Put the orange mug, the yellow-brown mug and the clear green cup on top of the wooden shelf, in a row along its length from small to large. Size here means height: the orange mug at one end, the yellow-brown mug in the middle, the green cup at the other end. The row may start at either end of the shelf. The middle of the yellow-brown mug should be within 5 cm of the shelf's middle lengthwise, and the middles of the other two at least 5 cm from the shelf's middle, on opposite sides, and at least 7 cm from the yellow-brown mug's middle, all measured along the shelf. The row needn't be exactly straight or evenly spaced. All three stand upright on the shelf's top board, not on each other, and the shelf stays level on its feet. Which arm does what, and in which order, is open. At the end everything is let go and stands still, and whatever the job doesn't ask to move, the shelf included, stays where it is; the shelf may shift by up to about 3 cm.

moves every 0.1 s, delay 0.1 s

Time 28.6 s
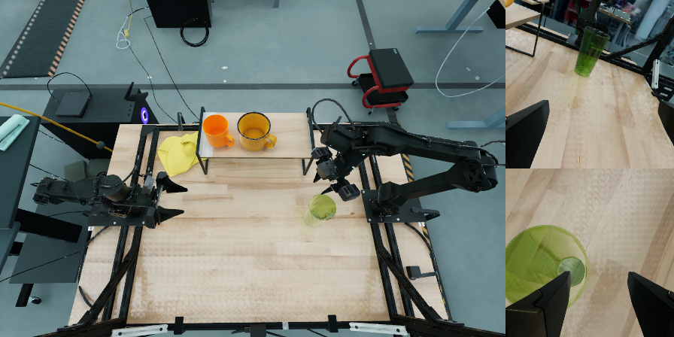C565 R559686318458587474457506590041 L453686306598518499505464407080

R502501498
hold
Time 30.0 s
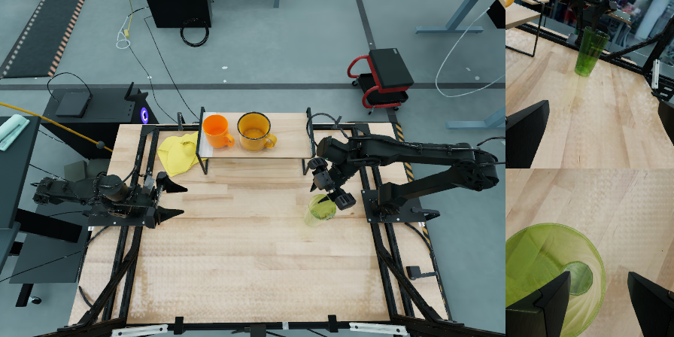C565 R556695314457586473456506590041 L453686306598518499505464407080

R497510496
R498508497
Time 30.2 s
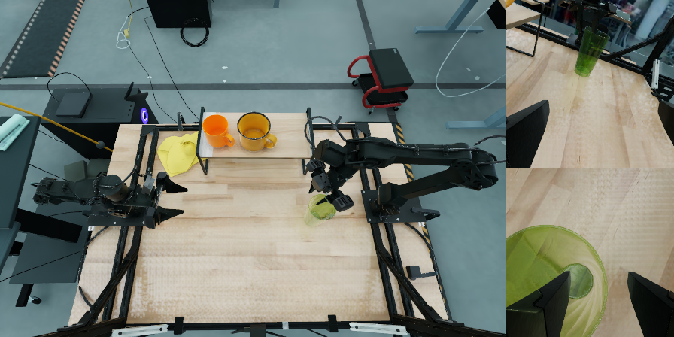C565 R555696313457586473456506590041 L453686306598518499505464407080

R498507497500500499489
R497507498500500499489
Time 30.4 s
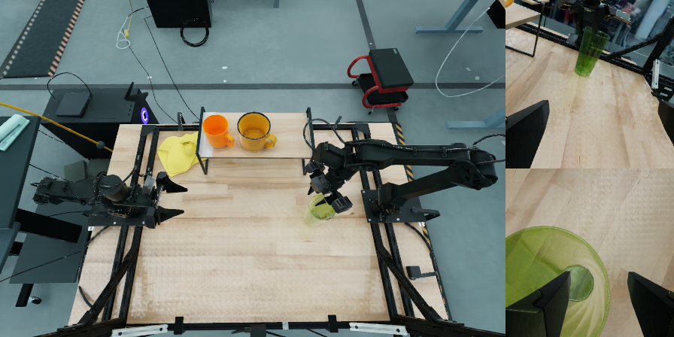C565 R555698313458587473456506590038 L453686306598518499505464407080

R498505499500500500493
R499503499500500500469
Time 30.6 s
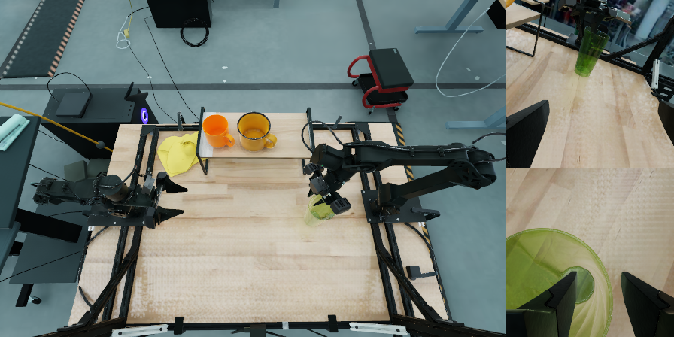C565 R554699313458587473456506590031 L453686306598518499505464407080

R500501500500501500469
R500500500500501500482
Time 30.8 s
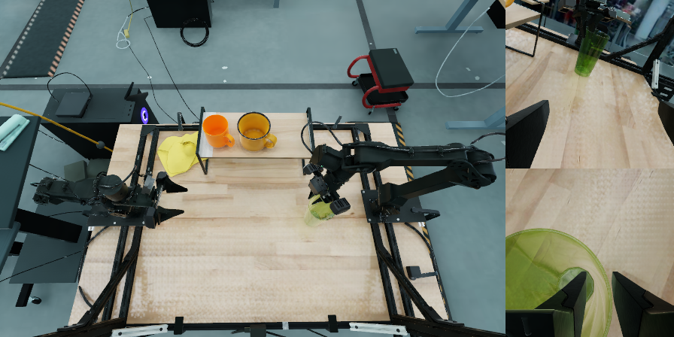C565 R554699312458587473457506590009 L453686306598518499505464407080

R501501500500500499492
R501501500500500499492
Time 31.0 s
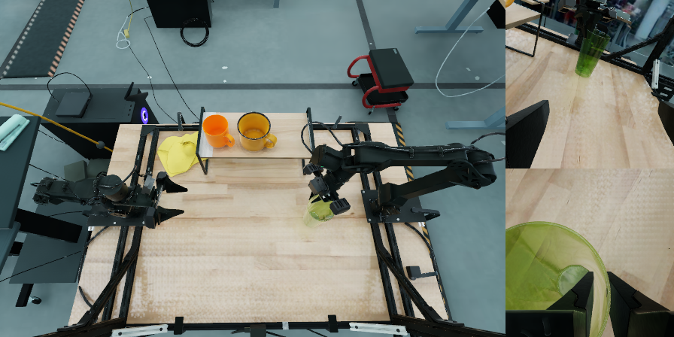C565 R554699313458587474457506590009 L453686306598518499505464407080

R500501500500500500492
R500494500
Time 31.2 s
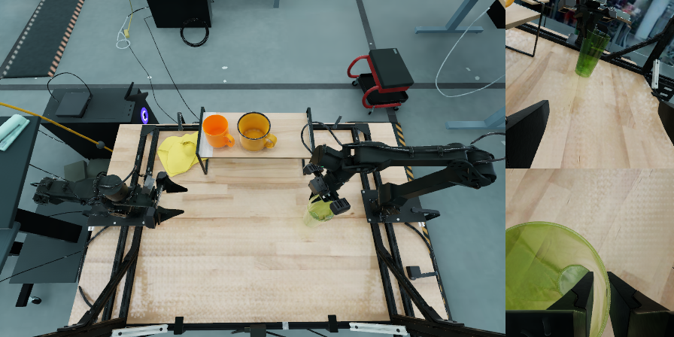C565 R554699313458587474457507590009 L453686306598518499505464407080

R500488500
R499484500
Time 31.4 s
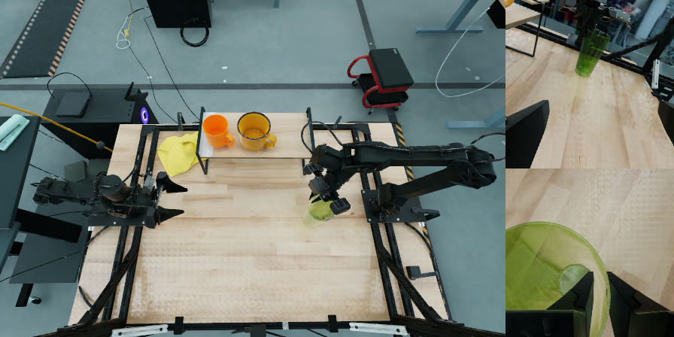C565 R554697313458587474457507590009 L453686306598518499505464407080

R500485500
R500489500
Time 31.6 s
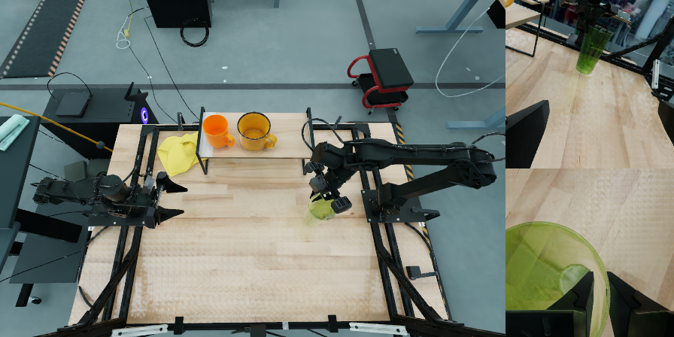C565 R554694313458587474457506590009 L453686306598518499505464407080

R500496500
hold
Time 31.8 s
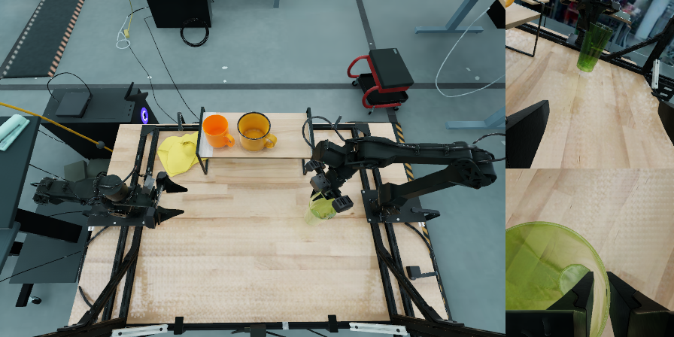C565 R554693313458587474457507590009 L453686306598518499505464407080

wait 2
R499497501500501500493
R495491506500504499493
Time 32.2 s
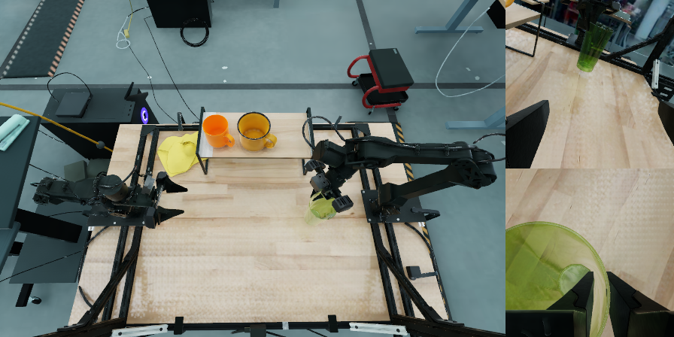C565 R554693313458587474457506590009 L453686306598518499505464407080

R490483513500508499493
R486475520501513499493
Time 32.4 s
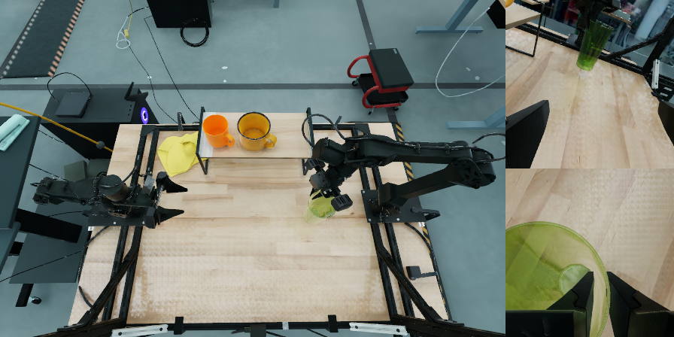C565 R552690315457587476461507592009 L453686306598518499505464407080

R484469526501516500493
R484465530500518500493
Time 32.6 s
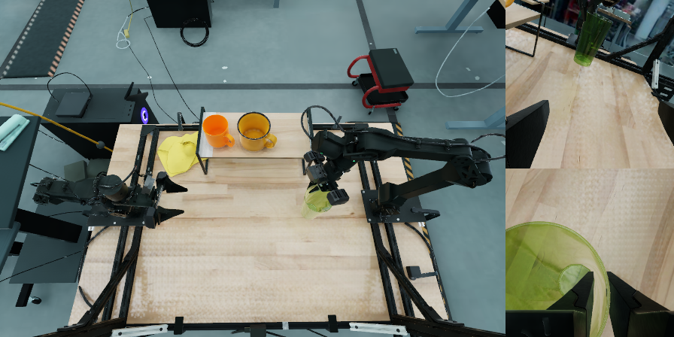C565 R549684320455587482472506596009 L453686306598518499505464407080

R485462533500520499493
R487461534500521499493
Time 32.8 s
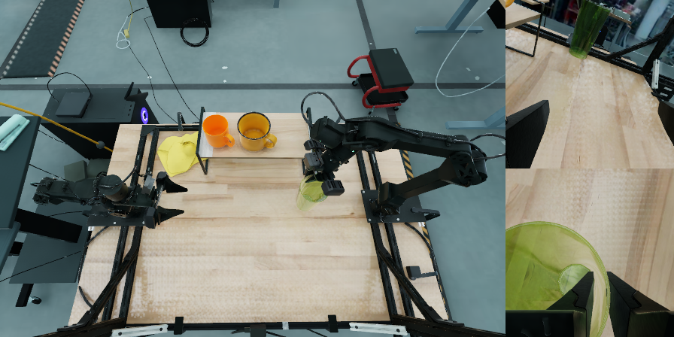C565 R546676327453588488485506599009 L453686306598518499505464407080

R490462535500521500493
R493464535500520501493
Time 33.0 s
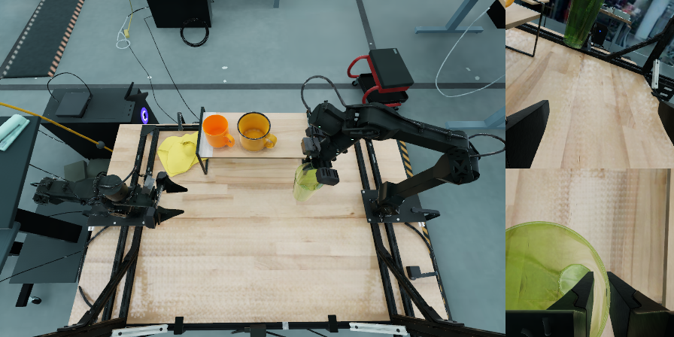C565 R543668334452588495500506600009 L453686306598518499505464407080

R496466532500519501493
R499472528500518500493
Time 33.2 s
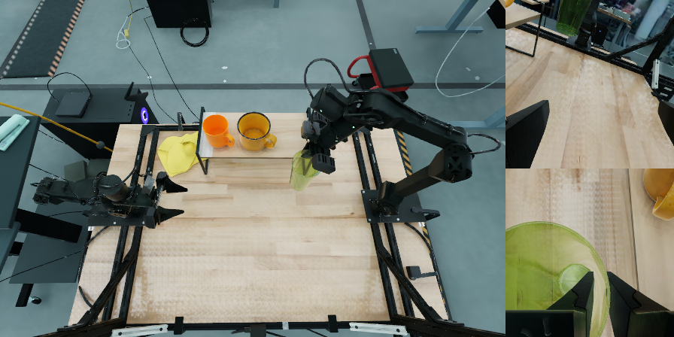C565 R542661341451587502513505599009 L453686306598518499505464407080

R500477523500515500493
R501483517500511501493
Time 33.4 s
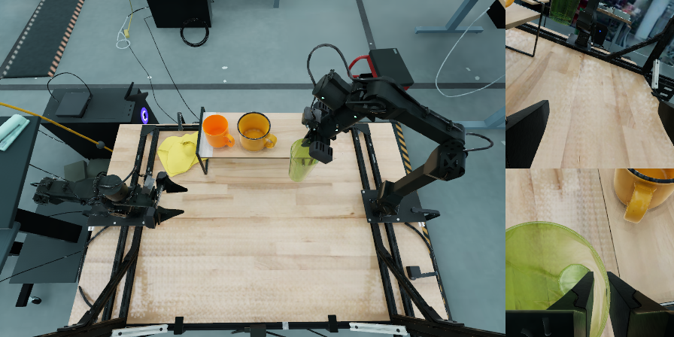C565 R542657345452587507525505597009 L453686306598518499505464407080

R501490511500506501493
R500496504
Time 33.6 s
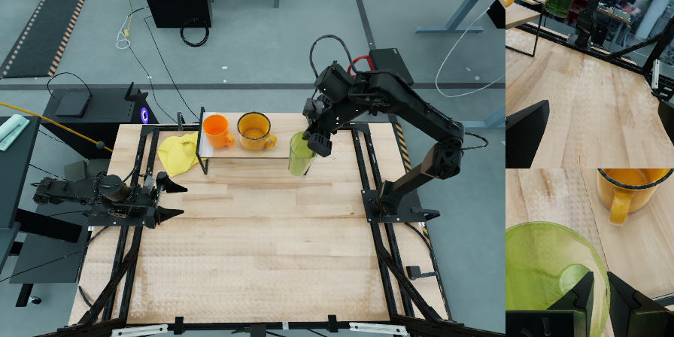C565 R543654348451587510529506595009 L453686306598518499505464407080

hold
hold
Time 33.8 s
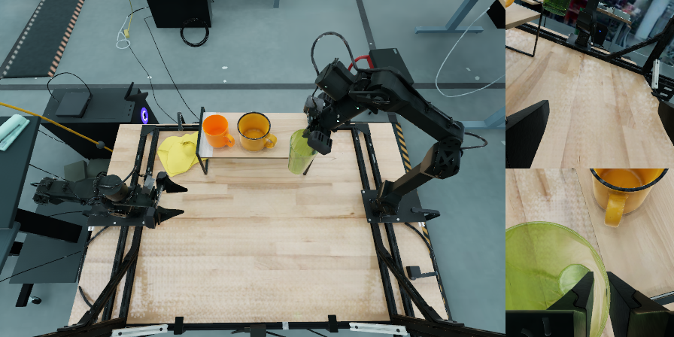C565 R542654348452587510529506595009 L453686306598518499505464407080

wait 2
R497501520500507500493
R495504565500523500493
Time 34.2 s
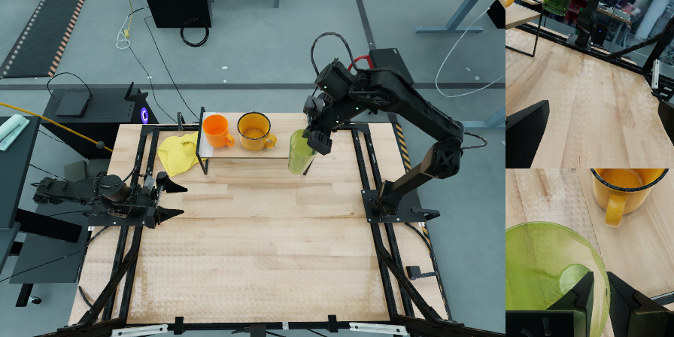C565 R542654350452587511531506595009 L453686306598518499505464407080

R501508602500536500493
R507509590500531500493
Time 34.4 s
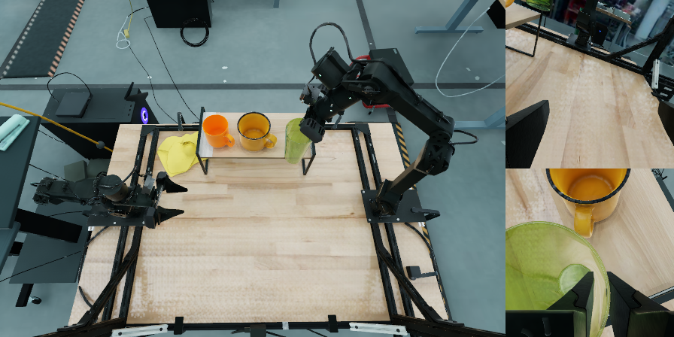C565 R541656370456587522554505584009 L453686306598518499505464407080

R505505543500515500493
R500500508
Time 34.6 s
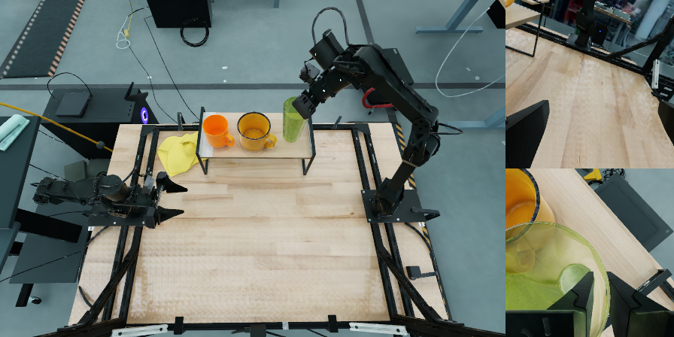C565 R543658382460587528565505576009 L453686306598518499505464407080

R499499498
hold
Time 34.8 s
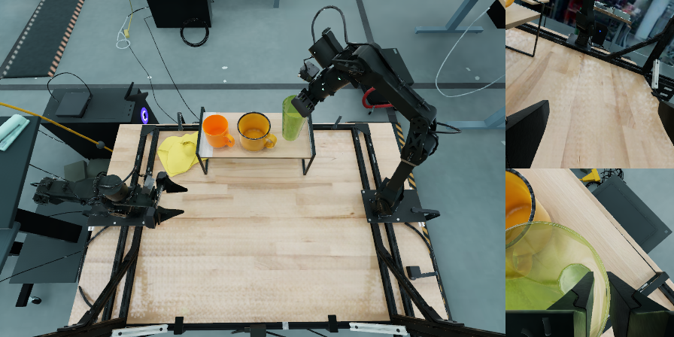C565 R543658381460587528564505576009 L453686306598518499505464407080

hold
hold
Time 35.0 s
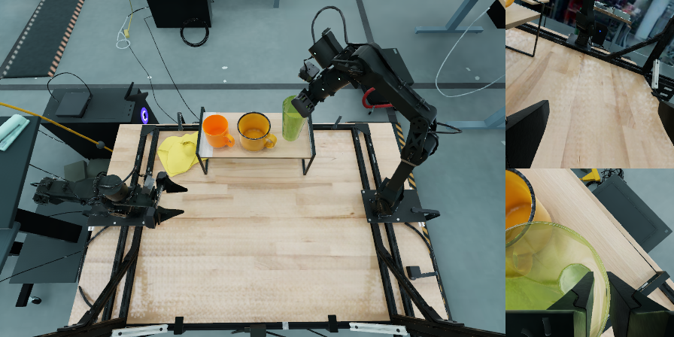C565 R543658381460587528565505576009 L453686306598518499505464407080

hold
R500501500
R500503500
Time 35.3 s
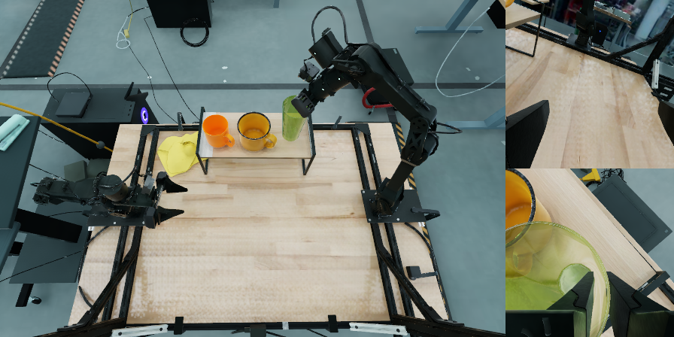C565 R543658381460587528565505576009 L453686306598518499505464407080

R500505500
R500505500
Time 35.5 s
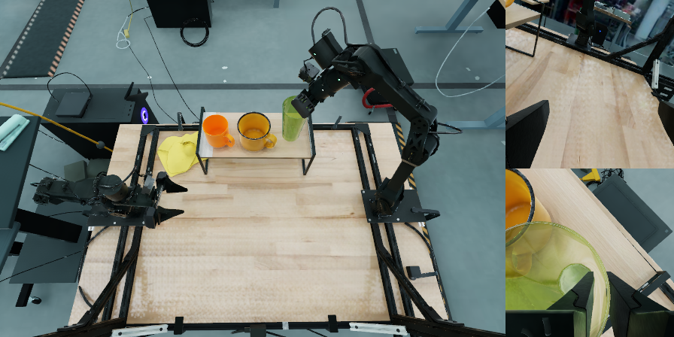C565 R543659381460587528565505576009 L453686306598518499505464407080

R500505500
R500505500
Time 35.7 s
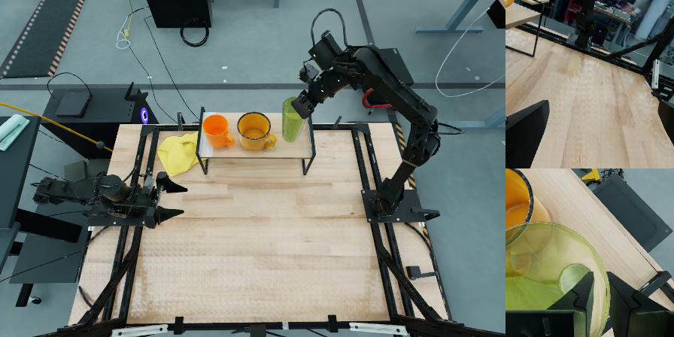C565 R543660381460587528565505576009 L453686306598518499505464407080

R500504500
R500503500
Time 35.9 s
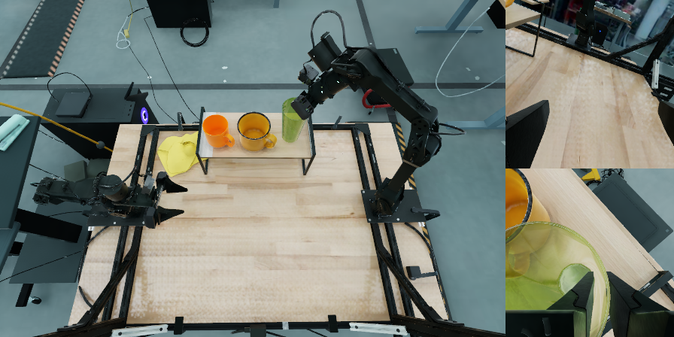C565 R543661381460587528565505576009 L453686306598518499505464407080

R500503500
R500504500
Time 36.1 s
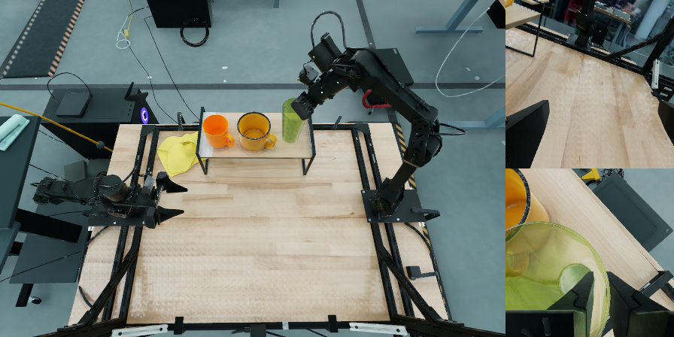C565 R543661381460587528565505576009 L453686306598518499505464407080

R500503500500500500535
R500501499500500500535
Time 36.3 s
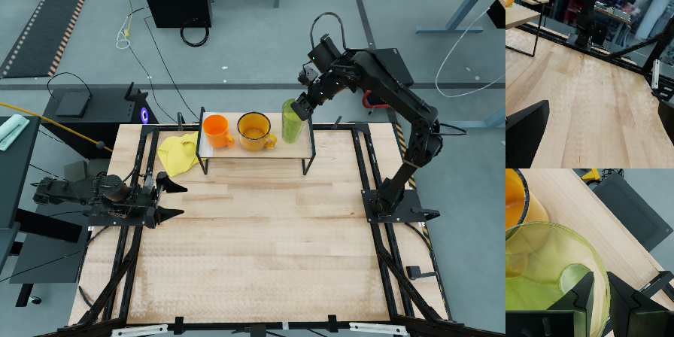C565 R543661381460587528565505576015 L453686306598518499505464407080

R500501499500500499527
R500500500500500500507
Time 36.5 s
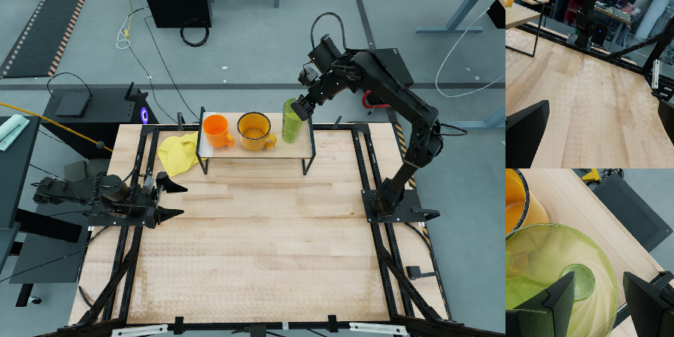C565 R543661381460587528565505576041 L453686306598518499505464407080

hold
hold
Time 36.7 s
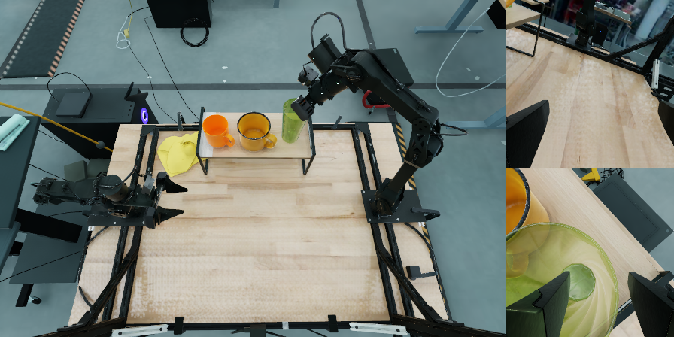C565 R543661381460587528565505576042 L453686306598518499505464407080

hold
hold
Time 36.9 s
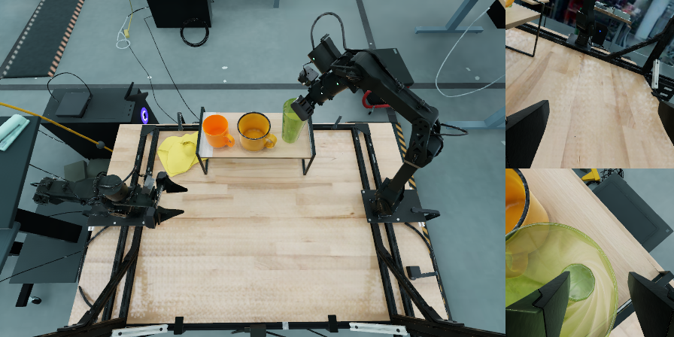C565 R543661381460587528565505576042 L453686306598518499505464407080

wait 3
R504489496502500502500
R516462487507501508500
R531433475512502514500
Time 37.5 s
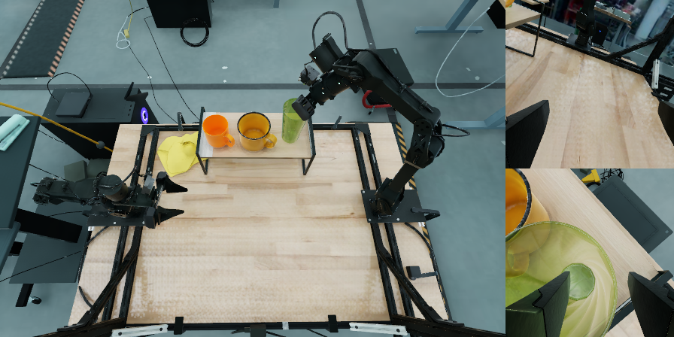C565 R545656380456584531565505576042 L453686306598518499505464407080

R542421465515502518500
R544429463514501517500
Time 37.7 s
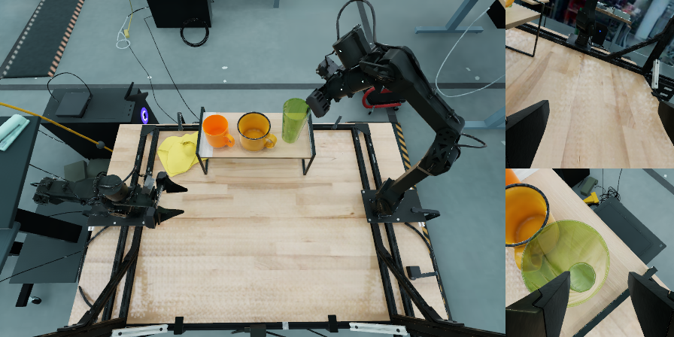C565 R553639373447574541565505576042 L453686306598518499505464407080

R533455473510501512500
R515482488504501505500
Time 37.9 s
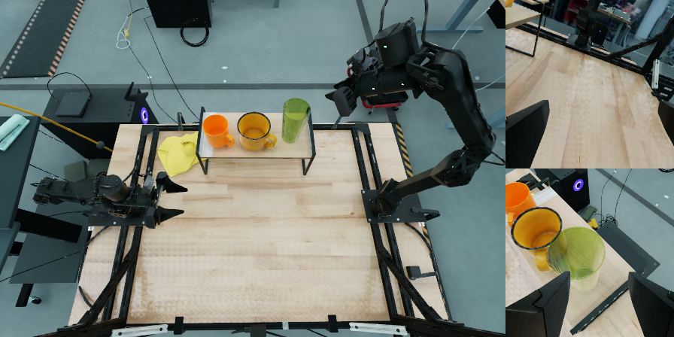C565 R561628366440565547565506576042 L453686306598518499505464407080

R503498497
hold
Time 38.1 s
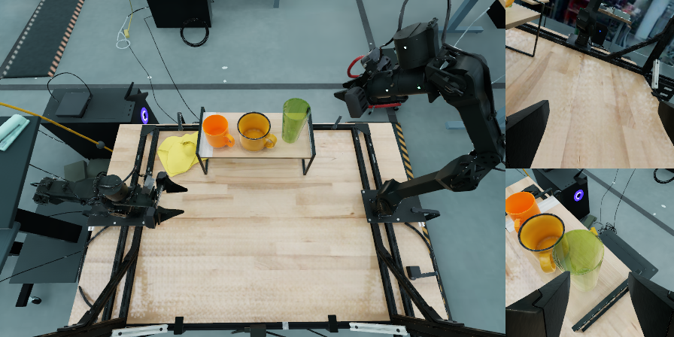C565 R562627366440565547565506575042 L453686306598518499505464407080

hold
hold
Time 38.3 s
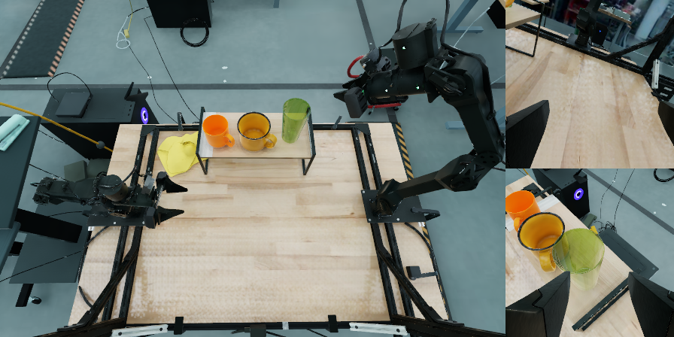C565 R562627366440565547565506575042 L453686306598518499505464407080

hold
hold
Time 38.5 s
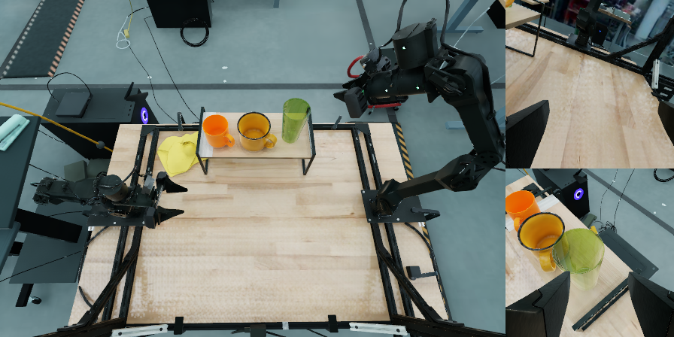C565 R562627366440565547565506575042 L453686306598518499505464407080

hold
hold
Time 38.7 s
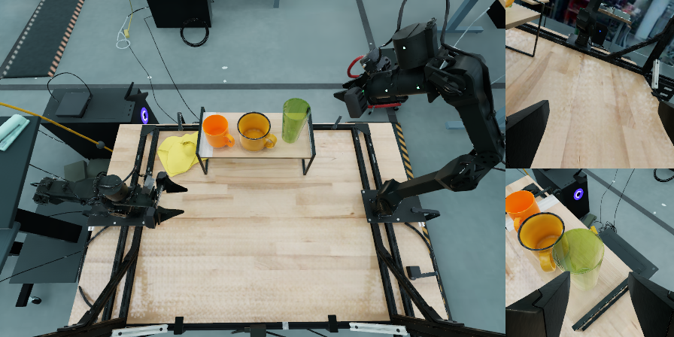C565 R562627366440565547565506575042 L453686306598518499505464407080

hold
hold
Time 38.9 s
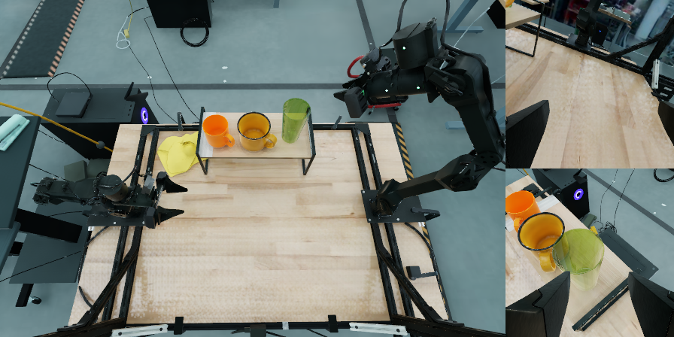C565 R562627366440565547565506575042 L453686306598518499505464407080

hold
hold
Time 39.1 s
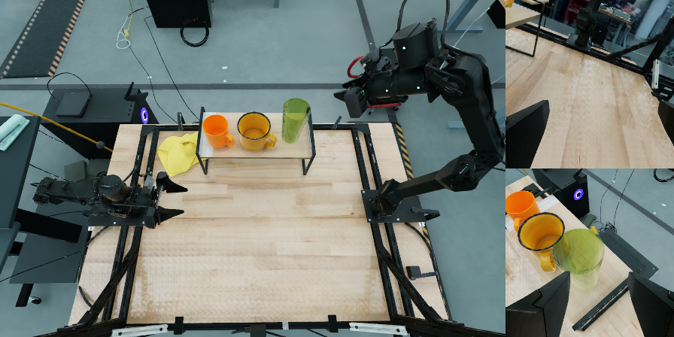C565 R562627366440565547565506575042 L453686306598518499505464407080

hold
hold
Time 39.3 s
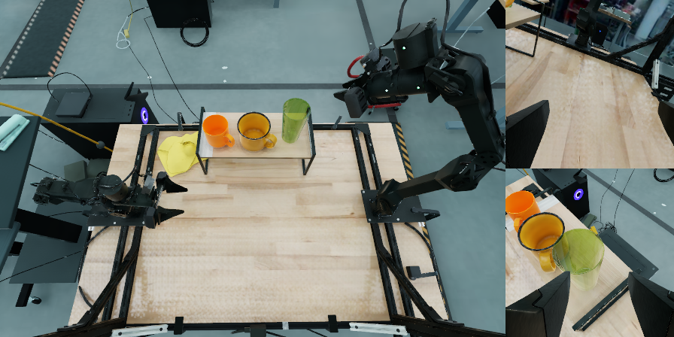C565 R562627366440565547565506575042 L453686306598518499505464407080

done
